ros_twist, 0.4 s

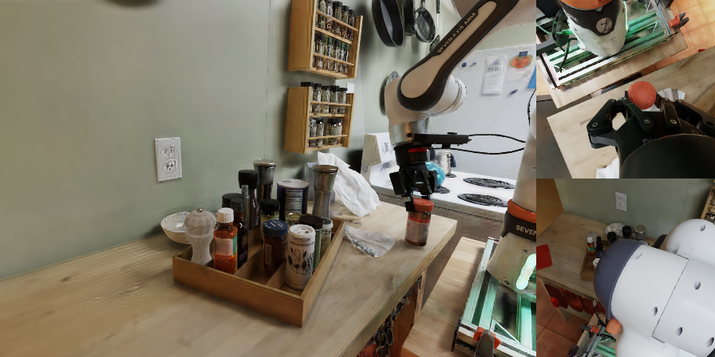R 220 5 105, -33 17 -93, 43 90 1, 56. Camera 59 753 327, 66 -71 -24, -73 -69 3

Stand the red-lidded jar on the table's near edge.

twist: {linear: {x: -0.002, y: 0.000, z: 0.000}, angular: {x: 0.00, y: 0.00, z: 0.00}}
gripper: {position: 0.016}
